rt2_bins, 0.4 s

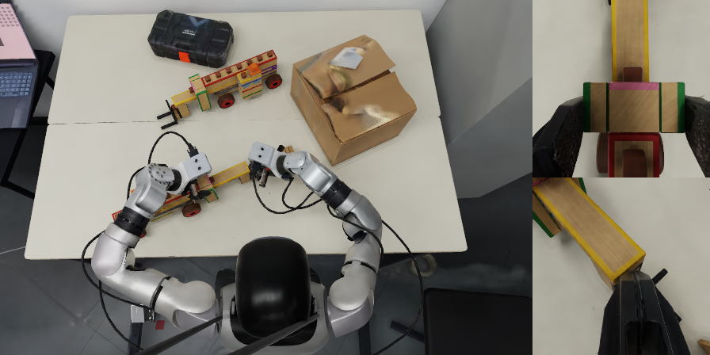R 363 44 95, 23 73 -64, 96 -28 1, 0. L 315 168 120, 22 -50 -84, -92 -39 0, 63. Camera 14 3 1034, 32 0 -95, -2 -100 -1

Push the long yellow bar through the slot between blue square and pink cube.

0 124 135 128 128 128 128 255 128 128 128 128 128 128 184
